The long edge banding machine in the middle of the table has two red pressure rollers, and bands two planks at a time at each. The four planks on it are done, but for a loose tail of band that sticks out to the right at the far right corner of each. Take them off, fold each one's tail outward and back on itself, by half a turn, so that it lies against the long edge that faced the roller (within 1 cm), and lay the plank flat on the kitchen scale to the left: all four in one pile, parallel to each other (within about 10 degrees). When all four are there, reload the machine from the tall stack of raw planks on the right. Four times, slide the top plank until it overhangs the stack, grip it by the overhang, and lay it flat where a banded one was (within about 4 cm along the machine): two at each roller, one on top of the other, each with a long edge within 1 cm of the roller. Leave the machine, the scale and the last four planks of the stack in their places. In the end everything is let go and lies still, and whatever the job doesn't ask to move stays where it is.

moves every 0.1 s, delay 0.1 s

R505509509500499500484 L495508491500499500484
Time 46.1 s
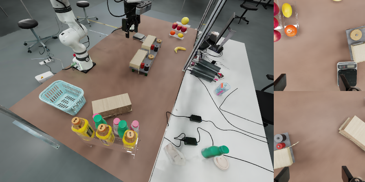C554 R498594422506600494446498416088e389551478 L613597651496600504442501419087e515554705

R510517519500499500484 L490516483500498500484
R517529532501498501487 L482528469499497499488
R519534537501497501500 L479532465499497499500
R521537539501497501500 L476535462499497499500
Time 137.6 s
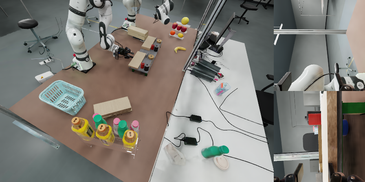C554 R505692506593507464493600503046e422570512 L565633665472505596502600496073e515575663

R510502497
R504503499
R502501500
R502501500
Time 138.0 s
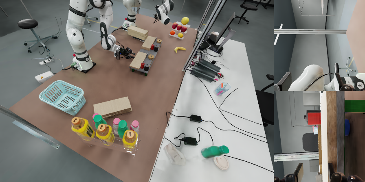C554 R508692505593507464493600503046e423570511 L565633665472505596502600496073e515575663

R502501500
R502501500
R502501500
R502501500
R502501499
R502500499
R493497501500500499460
R484493502500501499460
R483488488503504497460
R488485475506506496466
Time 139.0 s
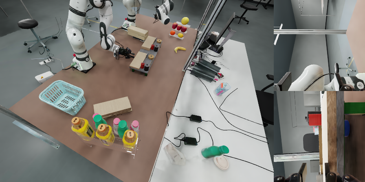C554 R505691505593506463494600504029e422569511 L565633665472505596502600496073e515575663

R497482455509509495475
R498480446511510494484
R496480443512511493493
R495482444513511493500
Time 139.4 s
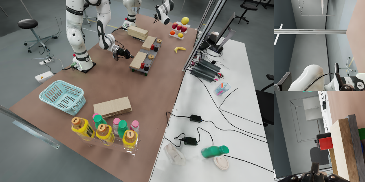C554 R503683486587504451505598517000e418564504 L565633665472505596502600496073e515575663

R494486443513512493500
R494487442514512492500
R491492442515513491500
R490495443515514491500
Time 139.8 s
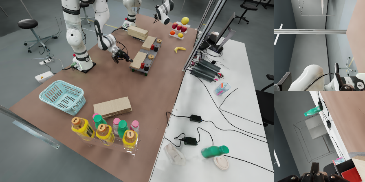C554 R501677461577505436522591534000e413559495 L565633665472505596502600496073e515575663

R490497442515514492500
R490497442515514491500
R490498442516514491500
R490498443516514491500
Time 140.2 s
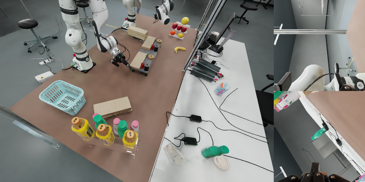C554 R497675435562511422543578545000e409557487 L565633665472505596502600496073e515575663

R491498444516514492500
R491498443515514491500
R492498443515514491500
R492499443516514491500
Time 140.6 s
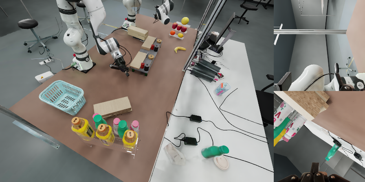C554 R493674410546521414564560549000e405555479 L565633665472505596502600496073e515575663

R492498444516514491500
R491498444516515491500
R491500445516515491500
R493501444516514491500
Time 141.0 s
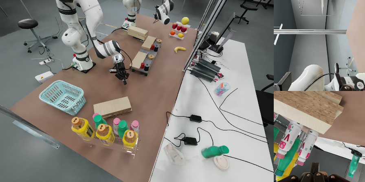C554 R488672385531535412581538544000e404555473 L565633665472505596502600496073e515575663

R492503444516514491500
R491506445516514491500
R489514447515513492500
R486521448514513492500
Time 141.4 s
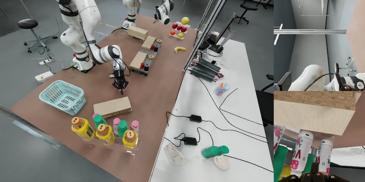C554 R483673361518551416593518531000e408559464 L565633665472505596502600496073e515575663

R484528453513512493500
R484530456512510493500
R488526467510507495500
R491520475508506496500
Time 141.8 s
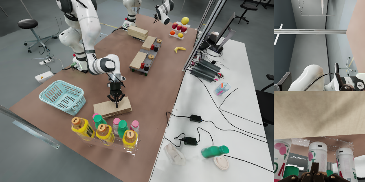C554 R475684341510564423599504517000e416566453 L565633665472505596502600496073e515575663

R499508491504503497500
R501503501
R502500505
R501500504
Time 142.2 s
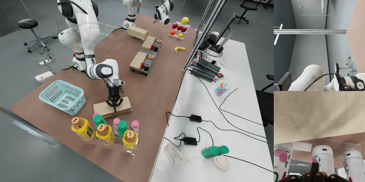C554 R474687335510567426599500513000e418570448 L565633665472505596502600496073e515575663

R501501503
R501501503
R501501503
hold
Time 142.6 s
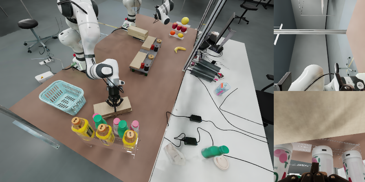C554 R474687336510567426599500513000e418570449 L565633665472505596502600496073e515575663

hold
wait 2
R501508499
R501516498
R502524497
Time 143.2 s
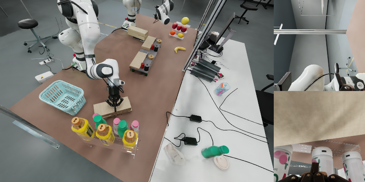C554 R474689337510567427599500513000e418571448 L565633665472505596502600496073e515575663

R503525495
R502520496
R501516498
R498507505
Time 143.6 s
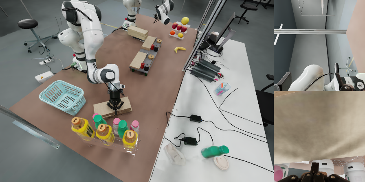C554 R474698336510567427599500513000e422576445 L565633665472505596502600496073e515575663

R496502511
R494499515
R494500517
R494502517
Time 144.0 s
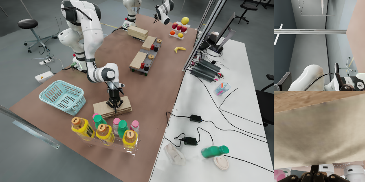C554 R473699340510567426599500513000e421574446 L565633665472505596502600496073e515575663

R494502517
R496502510
R498501503
hold
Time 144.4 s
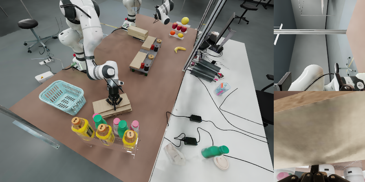C554 R471699345510567426599500513000e420572449 L565633665472505596502600496073e515575663

hold
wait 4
R500491500498498503540
R500481500496497505540
R496480507493494508540
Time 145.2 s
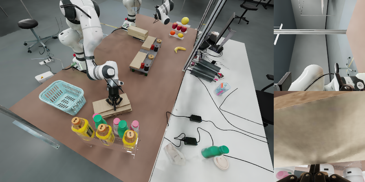C554 R472697344510566426599502515007e419571449 L565633665472505596502600496073e515575663

R492488515492492511536
R487495524488487517528
R487493529484483521520
R483491535482481522511
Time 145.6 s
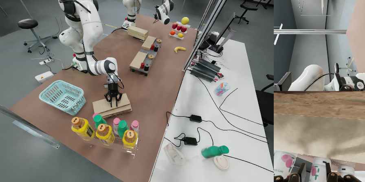C554 R469693351510557419592526530041e417566456 L565633665472505596502600496073e515575663

R481491535481480523500
R482491535481480523500
R482491535482480523500
R484492534483481522500
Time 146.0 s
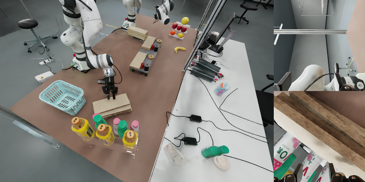C554 R463691365520540410565564542048e413561464 L565633665472505596502600496073e515575663

R484491531483482521500
R489500521483486519500
R492509514484490517500
R498521506482492518500
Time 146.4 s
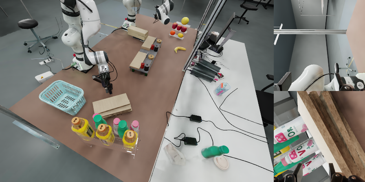C554 R457690376531526409532588536048e414561469 L565633665472505596502600496073e515575663

R500527505479492519500
R500523501482494516500
R502517498487496511500
R505503486493498507500
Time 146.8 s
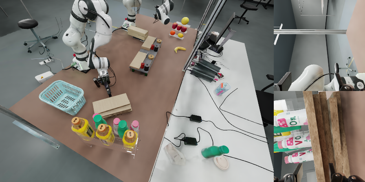C554 R457700378537511408505599514048e434576471 L565633665472505596502600496073e515575663

R508498478495499505500
R509497475497500504500
R509498477497500503500
R505499488
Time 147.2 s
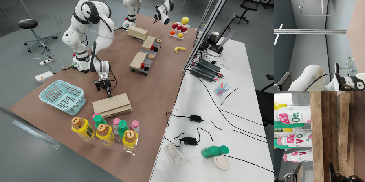C554 R460700370537508408498600508048e438580469 L565633665472505596502600496073e515575663

R500500496
R498499501
R500498501
R500497501
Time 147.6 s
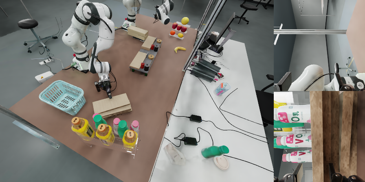C554 R461701368538507408497600507048e439581468 L565633665472505596502600496073e515575663

R500497501
R499498500
hold
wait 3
R500500500500500500460
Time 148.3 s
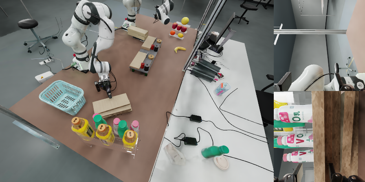C554 R461700368538507408497600506048e439581468 L565633665472505596502600496073e515575663

R500499500500500500460
R500500500500500500460
R500500500500500500464
R500500500500500500473
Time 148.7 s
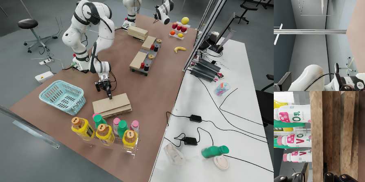C554 R461700368538507408497600506023e439581468 L565633665472505596502600496073e515575663

R500499500500500500482
R502488502500500500482
R503476504500500500482
R512464516500497500490
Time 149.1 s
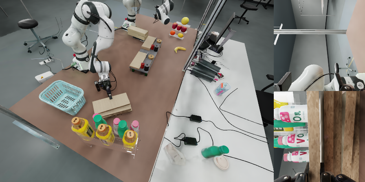C554 R461698369538507408497600506018e437579469 L565633665472505596502600496073e515575663

R519462526500495500490
R525461535500493500490
R526459536500493500490
R525463540500492500490
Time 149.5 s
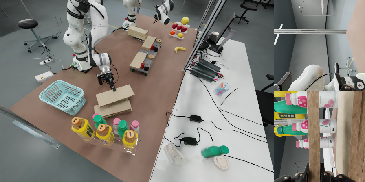C554 R470683380545507411497600506018e422565474 L565633665472505596502600496073e515575663

R524468544500491500490
R523479550499490500490
R522484554499490500490
R519491555499491500490
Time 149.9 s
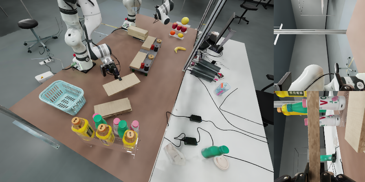C554 R481672399556508418496600506018e405555478 L565633665472505596502600496073e515575663

R518495557499491500490
R518497557499490499490
R518497557499490499490
R518496556500490499490
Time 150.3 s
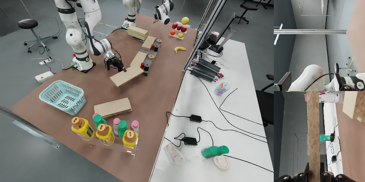C554 R489671423568508427495600506018e401554482 L565633665472505596502600496073e515575663

R518496556500490499490
R518497557499490499490
R518497557499490500490
R519498557499490500490
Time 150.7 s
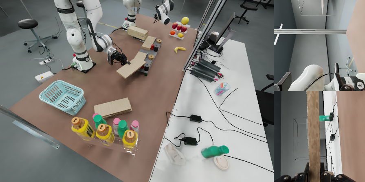C554 R496671448578508438494600505018e400553487 L565633665472505596502600496073e515575663

R519498556499491499490
R518499556499491499490
R519499558499490499490
R515506556500491500490
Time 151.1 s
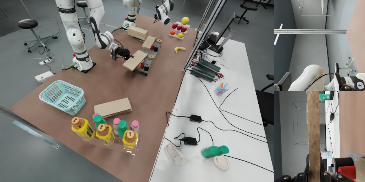C554 R504671472587507451494600503018e402555494 L565633665472505596502600496073e515575663

R511514555500492500490
R502527553500493500490
R497532548500495498490
R493535539500497499490
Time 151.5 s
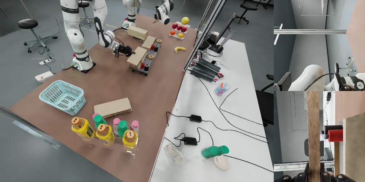C554 R507679494592508461492600503018e409560504 L565633665472505596502600496073e515575663

R494533537499497498490
R497526522
R500520509
R502509500
